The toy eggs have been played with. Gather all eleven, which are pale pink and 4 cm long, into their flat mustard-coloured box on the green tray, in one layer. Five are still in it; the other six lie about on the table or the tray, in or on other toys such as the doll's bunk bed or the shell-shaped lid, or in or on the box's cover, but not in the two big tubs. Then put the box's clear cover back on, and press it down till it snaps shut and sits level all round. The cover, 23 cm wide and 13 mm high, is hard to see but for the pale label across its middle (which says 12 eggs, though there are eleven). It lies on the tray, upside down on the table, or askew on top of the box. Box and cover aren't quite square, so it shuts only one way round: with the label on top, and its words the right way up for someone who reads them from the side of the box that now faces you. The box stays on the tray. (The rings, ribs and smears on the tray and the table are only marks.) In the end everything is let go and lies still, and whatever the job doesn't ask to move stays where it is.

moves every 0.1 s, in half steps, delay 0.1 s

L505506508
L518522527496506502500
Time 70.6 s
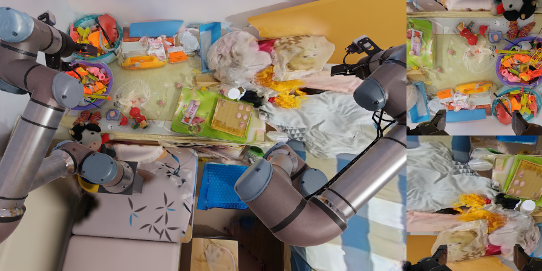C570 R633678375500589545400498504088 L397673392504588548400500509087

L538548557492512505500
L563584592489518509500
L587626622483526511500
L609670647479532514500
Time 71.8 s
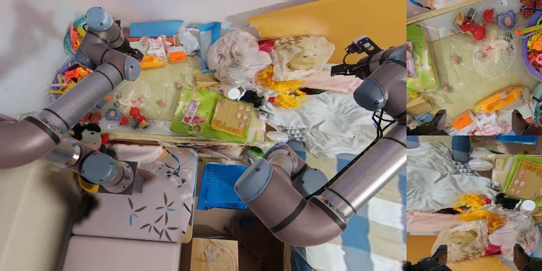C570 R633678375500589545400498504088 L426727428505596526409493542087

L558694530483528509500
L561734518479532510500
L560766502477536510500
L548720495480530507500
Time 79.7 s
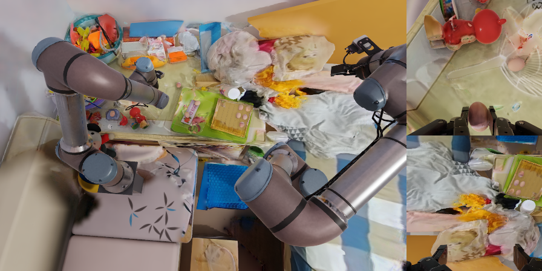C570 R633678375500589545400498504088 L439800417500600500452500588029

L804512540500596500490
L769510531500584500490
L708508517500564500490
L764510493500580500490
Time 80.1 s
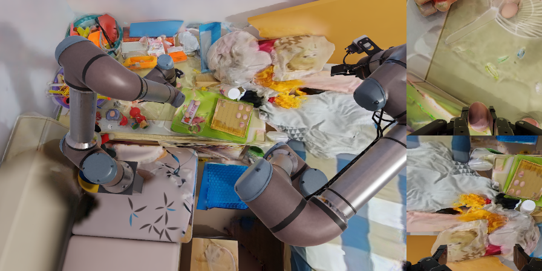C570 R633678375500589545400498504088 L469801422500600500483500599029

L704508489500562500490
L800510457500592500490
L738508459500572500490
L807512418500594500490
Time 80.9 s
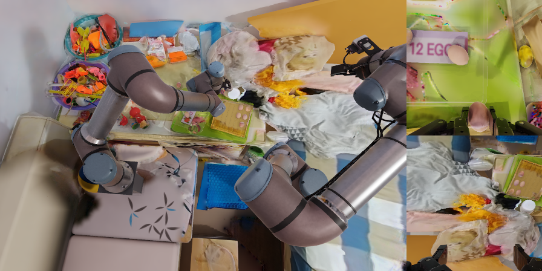C570 R633678375500589545400498504088 L529803410500600500546500589029

L676508405500558500490
L629508427500542500490
L583506450500528500490
L544504473500514500490
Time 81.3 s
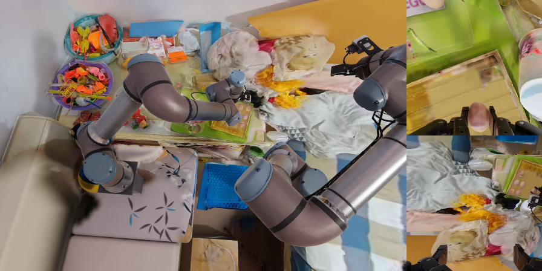C570 R633678375500589545400498504088 L548803400500600500564500577029

L521504486500508500490
L510504493
L506504498
hold
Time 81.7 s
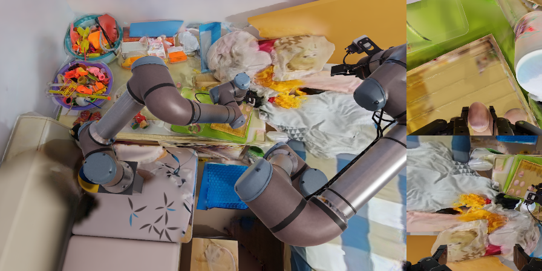C570 R633678375500589545400498504088 L551804398500600500566500575029

hold
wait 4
L496516502
L494548502
L492566503
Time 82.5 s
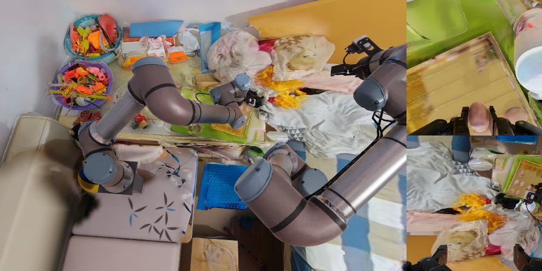C570 R633678375500589545400498504088 L551805398500600500567500574029

L492560503
L494544500
L494526500
L496514500
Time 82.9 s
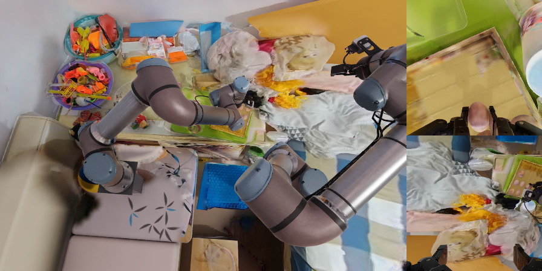C570 R633678375500589545400498504088 L550812399500600500567500575029

L496506500
L498504500
hold
hold
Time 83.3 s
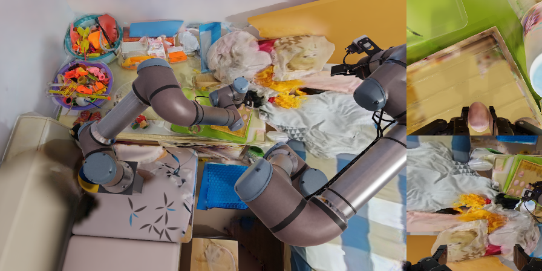C570 R633678375500589545400498504088 L550812399500600500567500575029

hold
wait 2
L500498500500500500523
L500498500500500500523
L500470500500500500523
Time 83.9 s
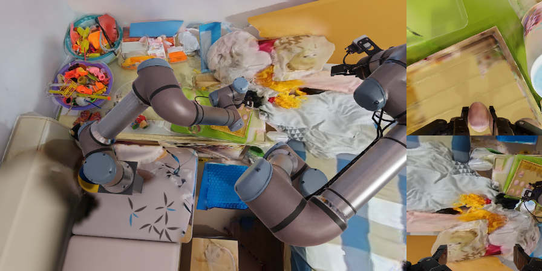C570 R633678375500589545400498504088 L550813399500600500567500575029

L500442500500500500523
L484424505500500500522
L471410510500500500507
L473430510
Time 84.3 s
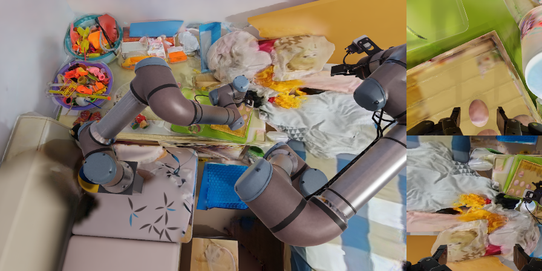C570 R633678375500589545400498504088 L549807399500600500567500575052

L478450508
L486470505
L494482502
L498490500
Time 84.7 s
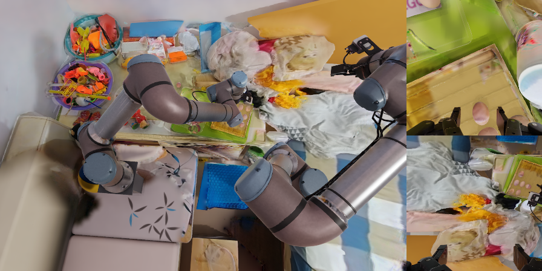C570 R633678375500589545400498504088 L546801400500600500567500575051

L500494500
hold
hold
hold
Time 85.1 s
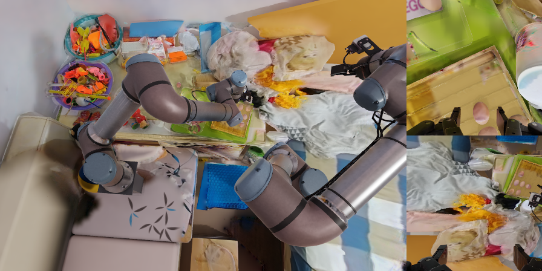C570 R633678375500589545400498504088 L546800400500600500567500575051

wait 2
L490502505500494500500
L463504519500478500500
L420508538500456500500
L374508555500430500500
L332508566500408498500
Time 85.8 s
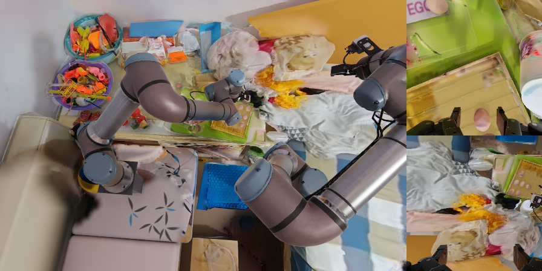C570 R633678375500589545400498504088 L542801402500600500560500580051

L300510568500392500500
L284510564500386500500
L287508553500388500500
L310506540500400500500
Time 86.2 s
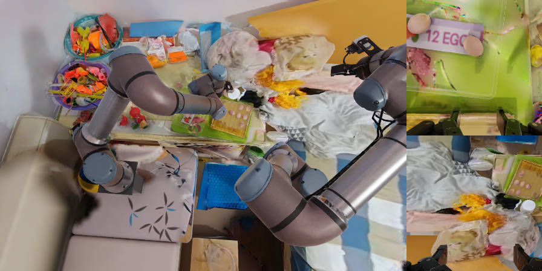C570 R633678375500589545400498504088 L517802411500600500517500599051

L352504527500422500500
L401502515500448500500
L440502508500470500500
L470500504500484500500
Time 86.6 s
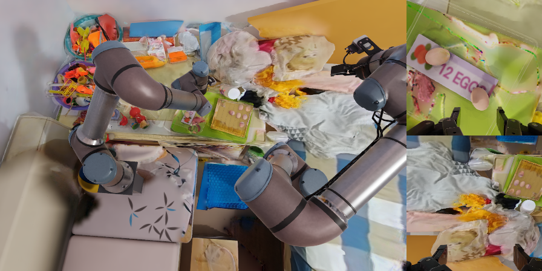C570 R633678375500589545400498504088 L501803414500600500488500599051

L486500501500492500500
L494498500
hold
hold
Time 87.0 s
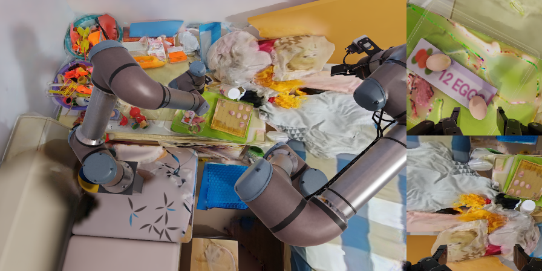C570 R633678375500589545400498504088 L498803414499600500483500599051

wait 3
L500518500
L500548502
L498564500
L496562500
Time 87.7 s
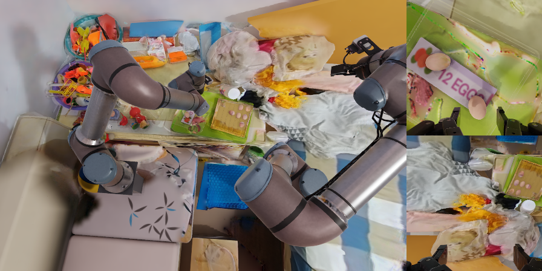C570 R633678375500589545400498504088 L498805414500600500483500598051

L498544500
L498528500
L500516500
L500510500
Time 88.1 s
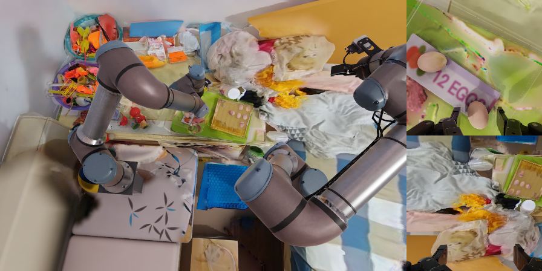C570 R633678375500589545400498504088 L498810414500600500483500599051

L500506500
L500504500
hold
hold
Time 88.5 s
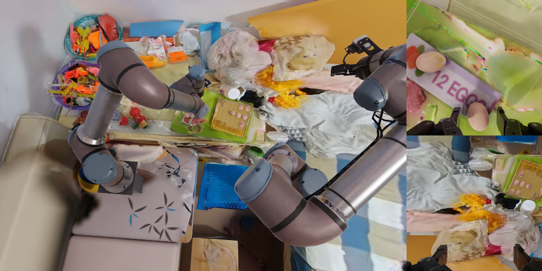C570 R633678375500589545400498504088 L498811414500600500483500599051

hold
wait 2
L500500500500500500460
L500500500500500500460
L500498500500500500460
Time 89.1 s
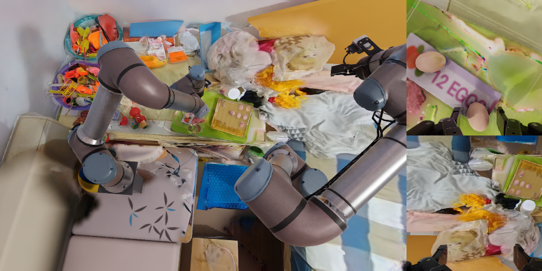C570 R633678375500589545400498504088 L498811414500600500483500599051

hold
L500498500500500500460
L500498500500500500471
L500498500500500500471
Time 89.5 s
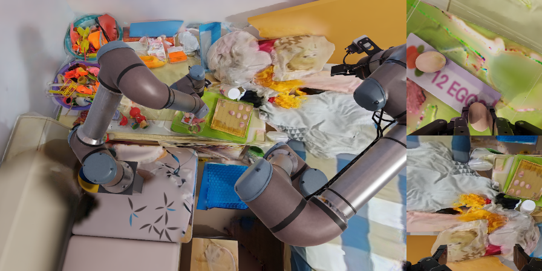C570 R633678375500589545400498504088 L498811414500600500483500599028

L500498500500500500471
L506478498
L516440493
L521422488
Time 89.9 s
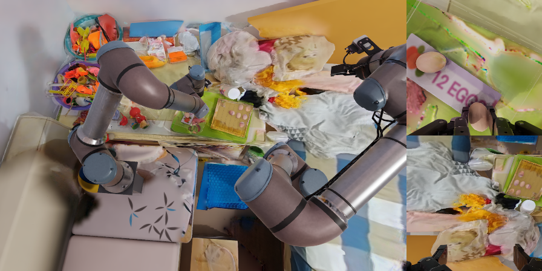C570 R633678375500589545400498504088 L498810414499600500483500599028

L519430491
L514450493
L510472495
L506486498
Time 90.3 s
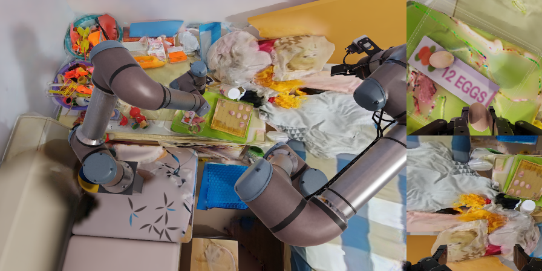C570 R633678375500589545400498504088 L500802413499600500483500599028

L504494498
L502498500
hold
hold
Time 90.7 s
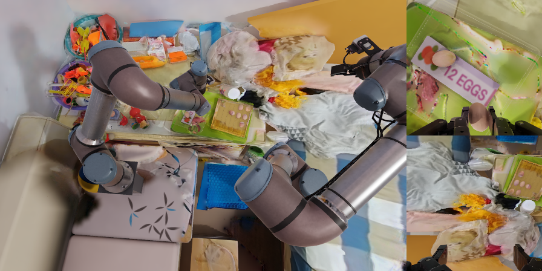C570 R633678375500589545400498504088 L500801413499600500483500599028

hold
L533504490
L615508460500496500490
L718514408500492500490
L700516412500492500490
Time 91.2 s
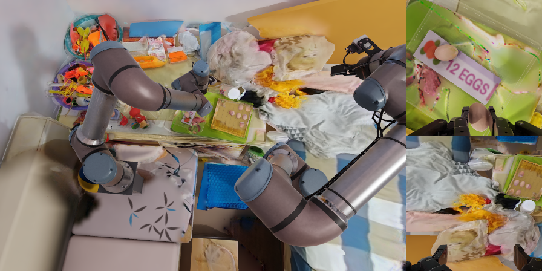C570 R633678375500589545400498504088 L508801411500600500482500598028

L759520365500490500490
L695516390500494500490
L715518360500492500490
L685516366500494500490
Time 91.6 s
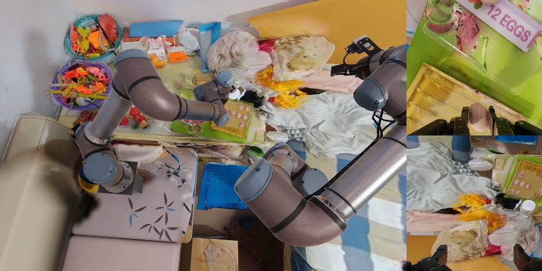C570 R633678375500589545400498504088 L536802397500600500479500598028

L637514396
L589512427
L547508459
L521508478
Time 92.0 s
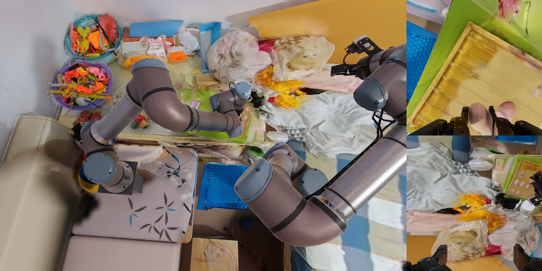C570 R633678375500589545400498504088 L553803385501600500477500597028

L507506491
L496504500
L492502507
L491500509
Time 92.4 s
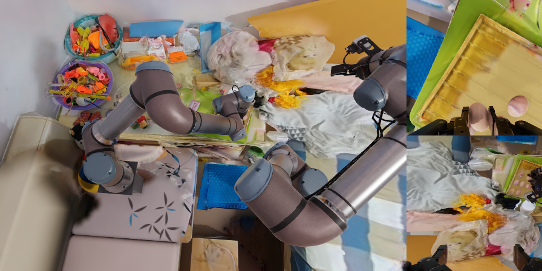C570 R633678375500589545400498504088 L555804383500600500477500597028

L491498509
L491498509
L492498505
L496498502
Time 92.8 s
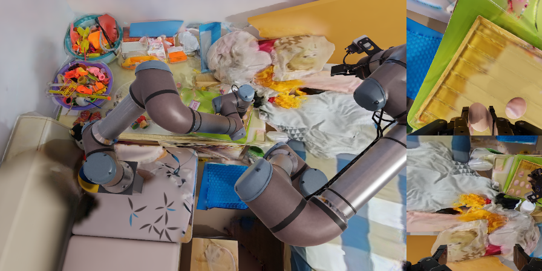C570 R633678375500589545400498504088 L554805384500600500477500597028

L502496500
L504496500
L504496498
L504498498
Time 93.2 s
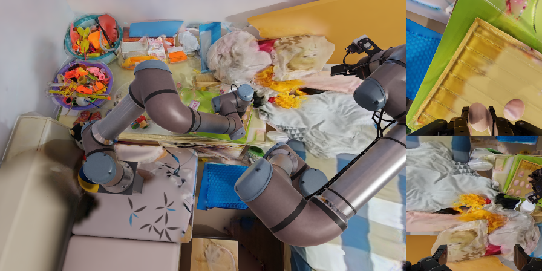C570 R633678375500589545400498504088 L553804384500600500477500597028

L504498498
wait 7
L498520500
L498552498
L498570498
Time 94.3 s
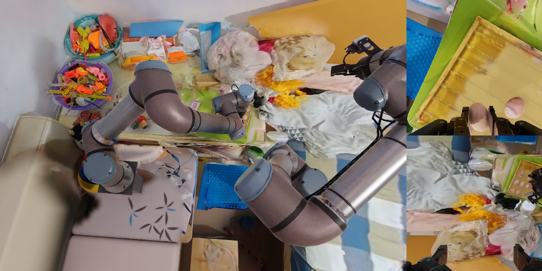C570 R633678375500589545400498504088 L554804384500600500477500597028

L496564498
L498548498
L498528498
L498516498
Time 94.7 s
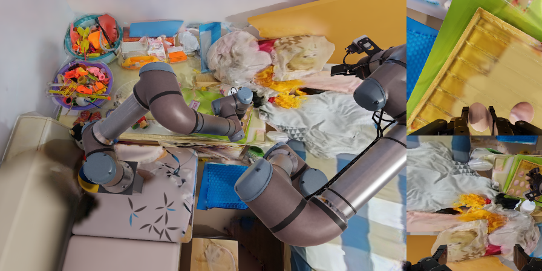C570 R633678375500589545400498504088 L554811383500600500477500597028

L498510498
L498506498
L498506498
L498504498
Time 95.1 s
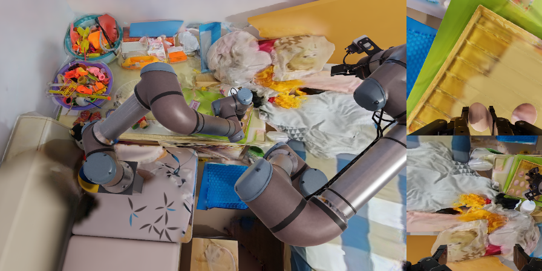C570 R633678375500589545400498504088 L554812383501600500477500597028

hold
hold
hold
hold
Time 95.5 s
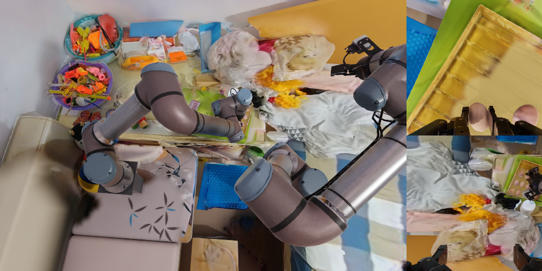C570 R633678375500589545400498504088 L553813383500600500477500597028

hold
L500498502500500500523
L500498502500500500523
L500470502500500500523
L500442502500500500523
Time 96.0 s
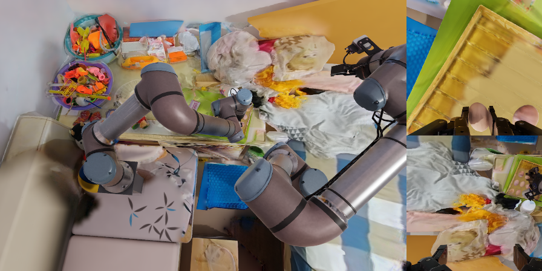C570 R633678375500589545400498504088 L553813383500600500477500597028

L475406510500500500523
L447378518500500500508
L447400518
L457428513
